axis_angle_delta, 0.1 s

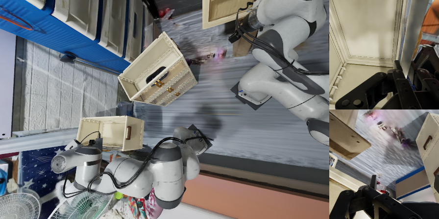R 241 -357 683, 46 -1 -89, -1 100 -1, 88. L 361 726 782, 27 39 -88, -76 65 6, 15. Camera 5 21 1372, 30 25 -92, -63 -67 -39

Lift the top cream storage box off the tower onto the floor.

left position: 0.8 -2.9 -6.4; rotation: -0.79 -0.47 -0.39 3.8; gripper: 0.0
